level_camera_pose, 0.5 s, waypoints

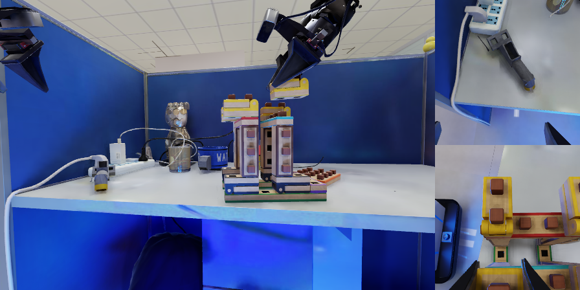R 113 -98 389, -67 75 0, -1 -1 100, 31. L -339 -92 348, 6 65 76, 100 0 -8, 77. Camera 124, 0 4 100, 100 1 0
R528475347433575500499499600031 L415477337506565576600500492077

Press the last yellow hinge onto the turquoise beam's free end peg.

R529478346431572498497500600018 L415477337506565576600500492078
